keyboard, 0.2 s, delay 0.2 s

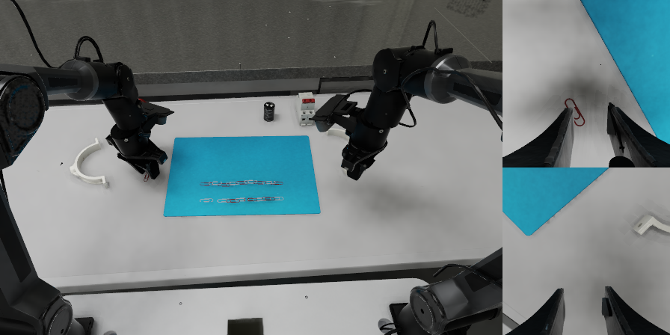R 200 497 417, 0 100 -3, 63 2 78, 26. L -224 567 473, 12 99 1, 87 -10 -48, 27. Camera 596, 0 76 64, 100 0 0

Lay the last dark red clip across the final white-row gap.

L> a1 f2 w1 q8 j2
